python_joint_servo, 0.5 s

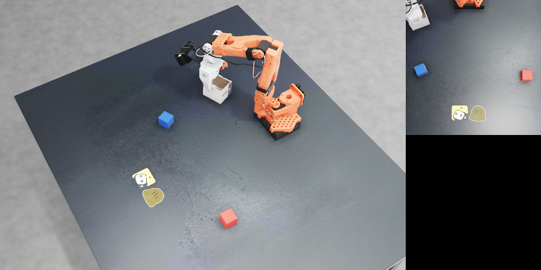R joints 60 -2 22 70 -93, 86 -162 58, 1 0 -100, 91 41 1, 75. Camera 571 583 1049, -31 -50 -81, -85 52 0
arm.servo_j([1.053, -0.035, 0.375, 1.225, -1.617])
arm.gripper.move(0.075)

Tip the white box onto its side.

arm.servo_j([1.055, 0.043, 0.489, 1.036, -1.626])
arm.gripper.move(0.035)
